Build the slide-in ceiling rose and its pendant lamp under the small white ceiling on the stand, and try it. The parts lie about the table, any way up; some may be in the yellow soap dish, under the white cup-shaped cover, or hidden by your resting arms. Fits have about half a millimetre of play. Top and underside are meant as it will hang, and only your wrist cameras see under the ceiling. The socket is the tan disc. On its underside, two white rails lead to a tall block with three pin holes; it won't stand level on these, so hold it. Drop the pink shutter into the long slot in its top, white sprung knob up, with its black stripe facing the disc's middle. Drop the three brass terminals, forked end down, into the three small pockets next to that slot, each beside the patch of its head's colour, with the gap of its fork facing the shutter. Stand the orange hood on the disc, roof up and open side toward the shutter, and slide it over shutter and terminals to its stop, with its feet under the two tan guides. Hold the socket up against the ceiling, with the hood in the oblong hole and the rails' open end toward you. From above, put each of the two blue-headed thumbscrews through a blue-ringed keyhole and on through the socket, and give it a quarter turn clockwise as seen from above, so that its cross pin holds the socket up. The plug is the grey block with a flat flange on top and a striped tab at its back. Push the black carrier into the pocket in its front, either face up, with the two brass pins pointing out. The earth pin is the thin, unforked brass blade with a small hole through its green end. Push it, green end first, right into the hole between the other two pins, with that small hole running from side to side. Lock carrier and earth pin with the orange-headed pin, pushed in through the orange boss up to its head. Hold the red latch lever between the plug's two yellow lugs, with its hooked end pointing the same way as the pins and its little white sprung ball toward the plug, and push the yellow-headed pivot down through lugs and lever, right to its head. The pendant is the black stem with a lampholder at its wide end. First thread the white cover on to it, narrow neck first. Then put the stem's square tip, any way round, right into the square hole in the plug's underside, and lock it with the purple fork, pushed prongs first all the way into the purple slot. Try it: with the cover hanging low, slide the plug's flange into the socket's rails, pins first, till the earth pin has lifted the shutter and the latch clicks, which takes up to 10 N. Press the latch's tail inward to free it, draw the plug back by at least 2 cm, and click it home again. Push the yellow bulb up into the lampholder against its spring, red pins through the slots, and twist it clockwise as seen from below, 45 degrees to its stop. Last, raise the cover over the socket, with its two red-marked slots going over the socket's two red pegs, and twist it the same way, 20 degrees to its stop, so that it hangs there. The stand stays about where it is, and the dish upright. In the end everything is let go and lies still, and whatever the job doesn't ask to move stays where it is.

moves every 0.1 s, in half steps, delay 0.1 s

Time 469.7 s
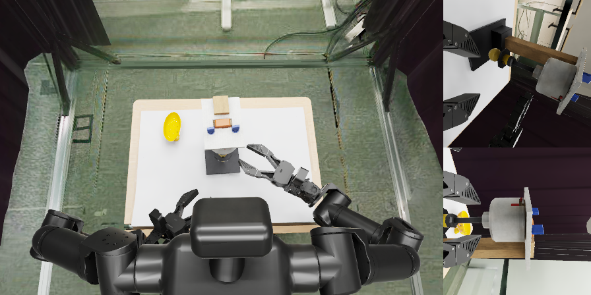C571 R518779341412498547547501589055e623740259 L487798308559525577579461452062e387740262

R503512497
R503512497
R503510499
R503510499
R503510497
R503510497
R503510499
R503510499
R503510499
R503510499
R503510499
R503508499
R503506499
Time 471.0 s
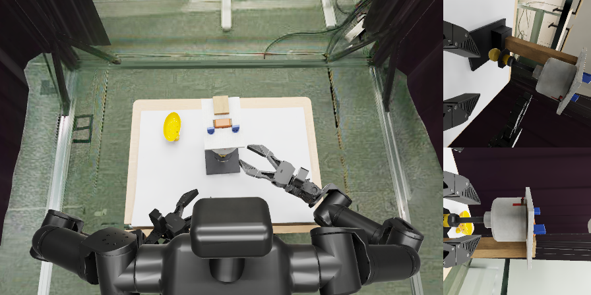C571 R519780341412498547547501588055e623740259 L487798308559525577579461452062e387740262

R501504498
hold
hold
hold
